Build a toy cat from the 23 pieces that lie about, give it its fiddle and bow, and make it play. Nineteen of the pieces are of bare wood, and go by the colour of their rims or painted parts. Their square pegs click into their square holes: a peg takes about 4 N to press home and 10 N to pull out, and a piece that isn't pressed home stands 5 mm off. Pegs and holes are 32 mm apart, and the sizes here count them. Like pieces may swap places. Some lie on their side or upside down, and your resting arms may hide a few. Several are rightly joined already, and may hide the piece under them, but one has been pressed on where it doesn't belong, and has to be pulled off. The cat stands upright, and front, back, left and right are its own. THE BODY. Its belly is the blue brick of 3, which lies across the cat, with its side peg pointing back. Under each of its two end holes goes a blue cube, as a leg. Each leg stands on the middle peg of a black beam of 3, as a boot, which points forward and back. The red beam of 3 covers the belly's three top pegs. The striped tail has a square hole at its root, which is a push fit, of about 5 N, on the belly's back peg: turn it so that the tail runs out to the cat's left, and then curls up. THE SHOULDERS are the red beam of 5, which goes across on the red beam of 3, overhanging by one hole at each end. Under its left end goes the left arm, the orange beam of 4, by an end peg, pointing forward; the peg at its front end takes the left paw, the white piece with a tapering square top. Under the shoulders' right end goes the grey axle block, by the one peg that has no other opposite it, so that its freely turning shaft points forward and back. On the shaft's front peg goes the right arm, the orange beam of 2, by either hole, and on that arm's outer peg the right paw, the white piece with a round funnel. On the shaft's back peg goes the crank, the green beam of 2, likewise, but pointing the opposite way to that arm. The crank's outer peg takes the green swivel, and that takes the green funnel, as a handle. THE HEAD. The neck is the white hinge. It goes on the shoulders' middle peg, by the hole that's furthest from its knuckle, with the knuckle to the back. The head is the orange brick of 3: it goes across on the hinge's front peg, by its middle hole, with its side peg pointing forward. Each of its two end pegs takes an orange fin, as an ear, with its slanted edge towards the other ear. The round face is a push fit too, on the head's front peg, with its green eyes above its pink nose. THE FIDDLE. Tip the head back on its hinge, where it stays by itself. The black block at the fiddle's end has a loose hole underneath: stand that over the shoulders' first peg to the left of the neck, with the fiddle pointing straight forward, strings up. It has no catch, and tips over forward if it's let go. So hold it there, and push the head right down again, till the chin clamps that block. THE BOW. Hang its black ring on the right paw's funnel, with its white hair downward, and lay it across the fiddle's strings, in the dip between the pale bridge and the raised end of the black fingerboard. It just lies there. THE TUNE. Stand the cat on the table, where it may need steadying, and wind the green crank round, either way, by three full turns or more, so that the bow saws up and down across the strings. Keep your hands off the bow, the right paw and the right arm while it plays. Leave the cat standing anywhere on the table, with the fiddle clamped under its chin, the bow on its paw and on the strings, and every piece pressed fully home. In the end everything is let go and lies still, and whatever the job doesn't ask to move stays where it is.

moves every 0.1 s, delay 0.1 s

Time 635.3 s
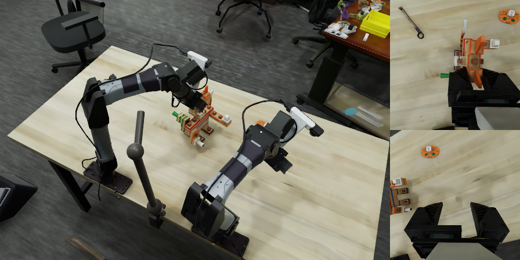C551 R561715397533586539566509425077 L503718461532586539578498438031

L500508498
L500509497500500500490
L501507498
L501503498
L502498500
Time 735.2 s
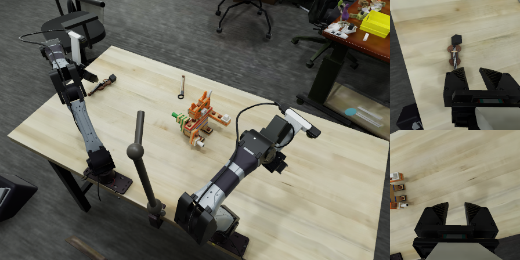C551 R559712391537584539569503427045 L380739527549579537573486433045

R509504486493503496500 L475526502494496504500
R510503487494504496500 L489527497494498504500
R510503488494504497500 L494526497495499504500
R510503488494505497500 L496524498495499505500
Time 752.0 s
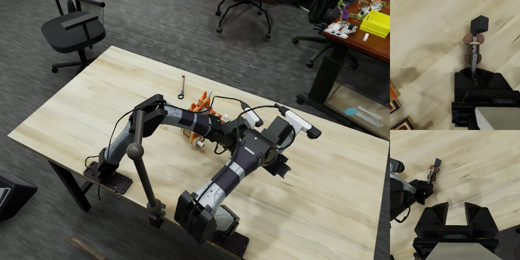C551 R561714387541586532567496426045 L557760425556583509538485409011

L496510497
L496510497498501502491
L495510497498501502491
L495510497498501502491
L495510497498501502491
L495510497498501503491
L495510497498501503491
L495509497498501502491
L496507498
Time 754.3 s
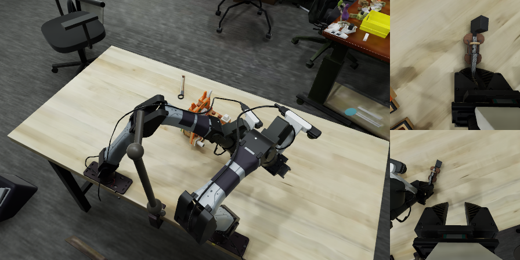C551 R561714387541586532567496426045 L556762424555583508538484409011

hold
hold
L499502500500500501522
L499502500500500501522
L499502500500500501517
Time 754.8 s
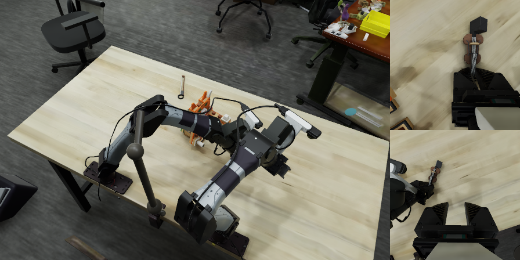C551 R561714387541586532567496426045 L556762424555583508538484409023

L499502500
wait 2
L495492500500499498500
L492481501501499496500
L490460509502497491500
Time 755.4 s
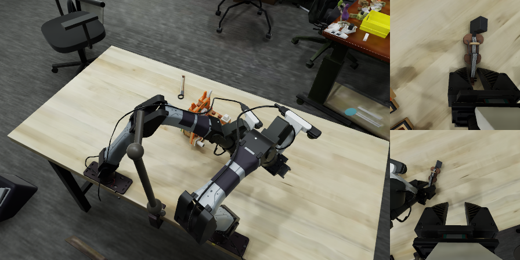C551 R561714387541586532567496426045 L556763424555583508538484409031

L490435517503495485500
L494410527503493480500
L499394535504491476500
L499389537504490476500
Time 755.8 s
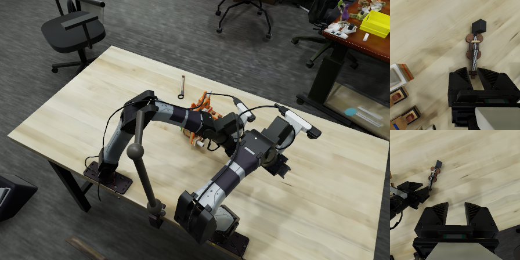C551 R561714387541586532567496426045 L551751428561579511539482410031

L495395535503490478500
L490400535504490479500
L487400537504489478500
L476401540506486477500
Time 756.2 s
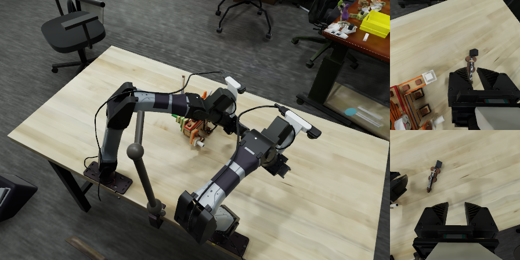C551 R561714387541586532567496426045 L550724439574565519543476413031

L469400542507484475500
L452417544505479485500
L437439544502476495500
L428468535496476514505
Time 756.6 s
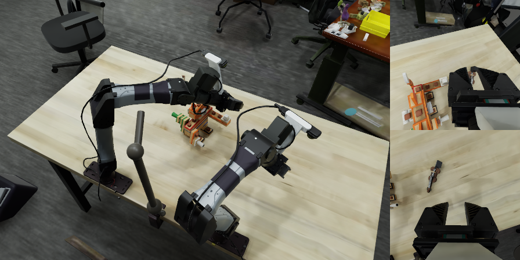C551 R561714387541586532567496426045 L541700452580550534552471420031

L424485524491478528505
L420493505489483534506
L414510492487487539500
L413529480487491540500
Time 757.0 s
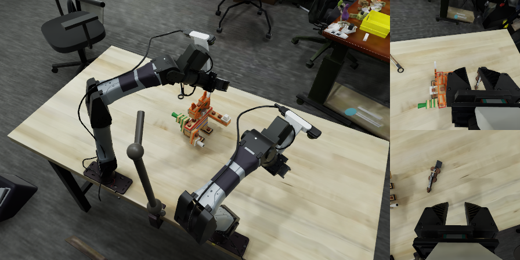C551 R561714387541586532567496426045 L521688460560566544572479433039

L417532475489493536500
L433530479492495528500
L449522485495496519500
L467514493498497510500
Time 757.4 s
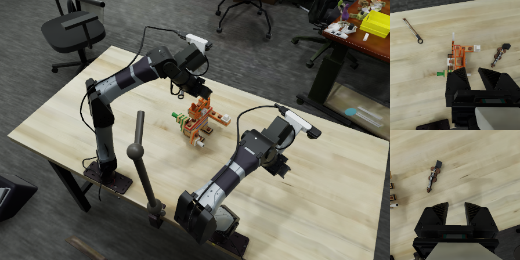C551 R561714387541586532567496426045 L505699455535585538578495438039

L478512498500497506500
L485504501502498502500
L490499502503498499500
L491492503504498497500
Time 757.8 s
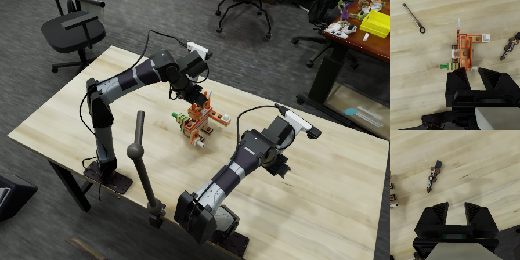C551 R561714387541586532567496426045 L502706454528589535579499438039

L492488503504498497500
L492485502504498497500
L492486502504498497500
L491486502504498497500
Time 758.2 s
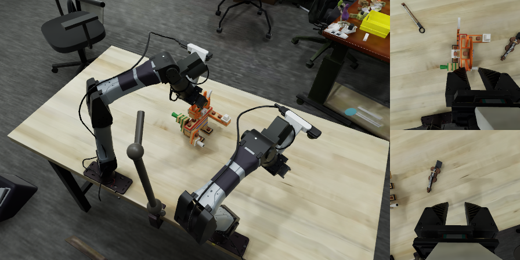C551 R561714387541586532567496426045 L502707454529589536579499438039

L491486502504498498500
L490487501504498498500
L490487501503498498500
L490487502503498498500
L490487502503498498500
L490487501503498498500
L491487501503498498500
L490487501503498498500
L490487501503498498500
L490487501503498498500
L491487501503498498500
L490487501503498498500
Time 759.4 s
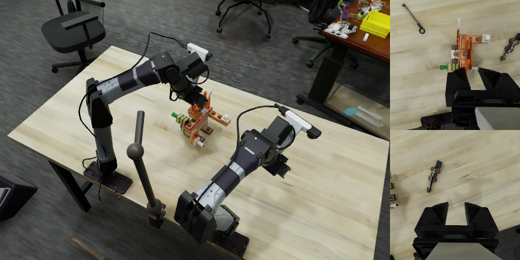C551 R561714387541586532567496426045 L502706454530588536579499439039

L491488501503498498500
L492491501503499499500
L492493501
L493493501
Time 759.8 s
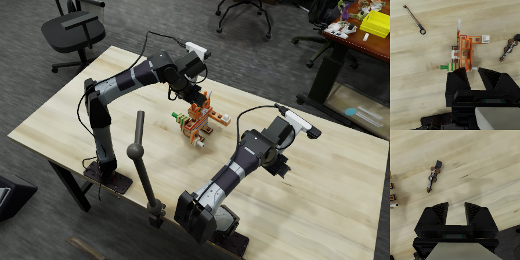C551 R561714387541586532567496426045 L501705454530588537579498439039

L493493501
L493493501
L493493501
L493493501
L493493501
L493493501
L494494501
L496497501
hold
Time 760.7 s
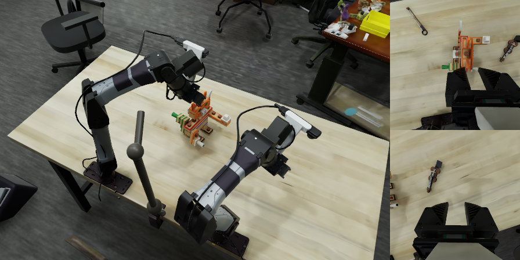C551 R561714387541586532567496426045 L500702454531587539579499439039

L499502500
L500502500
L500502500
L501509501
L501516503
L502521504
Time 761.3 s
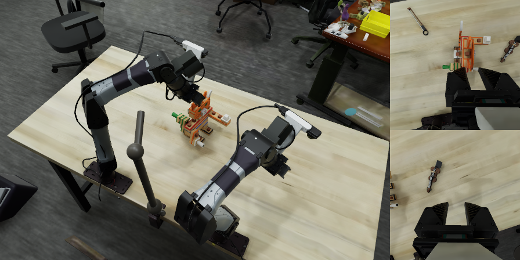C551 R561714387541586532567496426045 L499704455530587539580499439039

L505519506500499499500
L507515507
L508512507501500497500
L508509507501500497500
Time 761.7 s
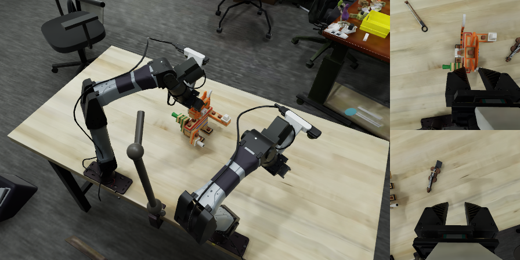C551 R561714387541586532567496426045 L499711455528588539580501440039

L508508507501500497500
L507506506501500497500
L506506505
L505503504
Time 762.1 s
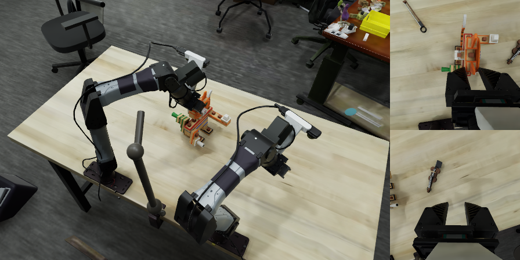C551 R561714387541586532567496426045 L500715457529587539581500441039

L504500503
L503499502
L502499502
L501499502
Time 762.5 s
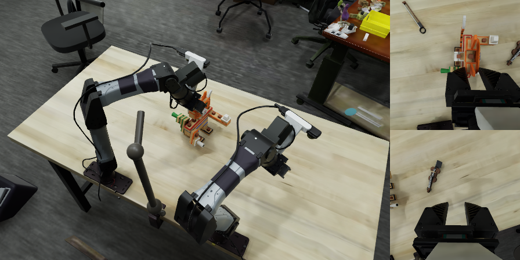C551 R561714387541586532567496426045 L501715457530587540581500441039

L501499502
hold
hold
hold
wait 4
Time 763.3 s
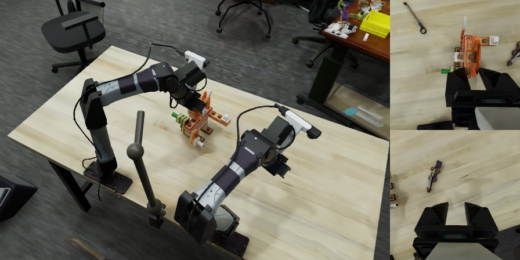C551 R561714387541586532567496426045 L501715458530587540581500441039

hold
hold
L501500499500501500462
L501500499500501500462
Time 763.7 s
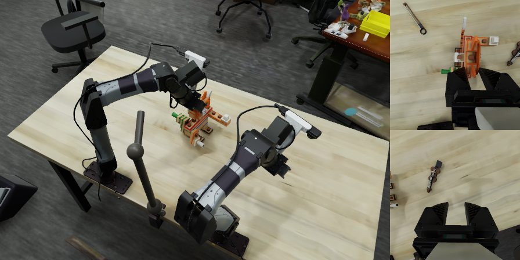C551 R561714387541586532567496426045 L501715458530587540580500441028

L500500499500500500484
hold
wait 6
L497499501496500495496
L494497504492500490496
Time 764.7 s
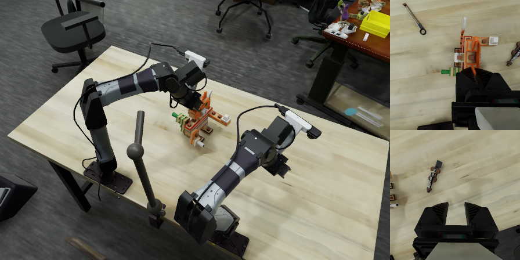C551 R561714387541586532567496426045 L501715458531586540580499441005

L491494506487501483496
L489493508484501479496
L490494507482502477496
L493495505481504476496
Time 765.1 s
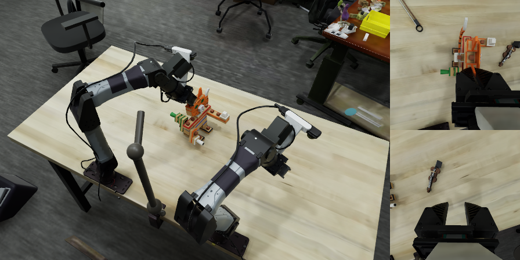C551 R561714387541586532567496426045 L495713463545584530581476446005

L497496502481506475496
L498497501481507474496
L499499501481507473496
L499500501481507473496
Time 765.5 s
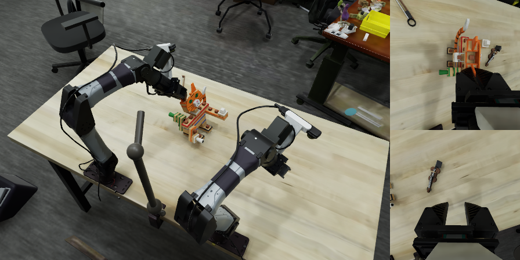C551 R561714387541586532567496426045 L489712467564575516572448453005

L499502501481506473496
L498503502482506474496
L497505503483505475496
L496505504483505477496
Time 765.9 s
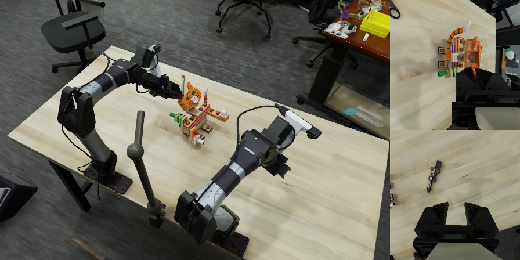C551 R561714387541586532567496426045 L486713469580560505557427462005

L498506503484505479496
L499506503485505480496
L500506502487504483496
L499506502488503485496
